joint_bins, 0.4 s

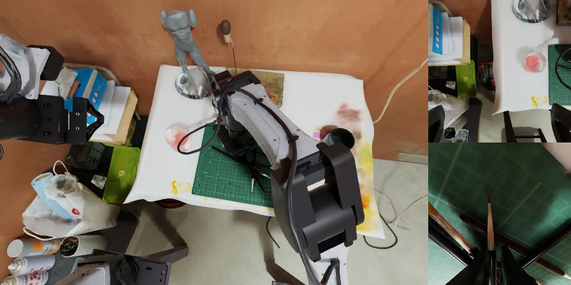R joints 31 133 109 -75 0 -2, 350 -18 23, -14 -9 -99, 55 -84 0, 13. L joints 14 77 98 -83 6 12, 279 280 301, 48 0 -88, 0 -100 0, 98. Camera 133 -20 638, 35 12 -93, 15 -99 -8

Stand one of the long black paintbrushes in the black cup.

128 128 128 128 128 128 33 128 128 128 128 128 128 255
